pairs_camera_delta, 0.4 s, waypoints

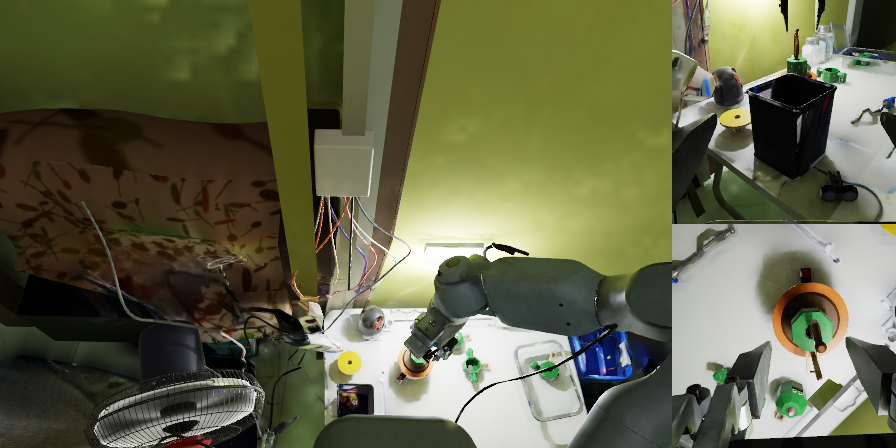R 191 271 1176, -9 55 83, -70 -63 35, 52. L -43 429 1104, 75 -52 40, 65 66 -37, 100. Camera 1300, 0 -49 -87

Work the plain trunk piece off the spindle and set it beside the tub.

R: position x=-12 y=+2 z=-3 rotation rx=+0.0 ry=+0.0 rz=-0.9 grip=+1 | L: position x=+0 y=-1 z=+0 rotation rx=-0.1 ry=+0.1 rz=+0.0 grip=+1
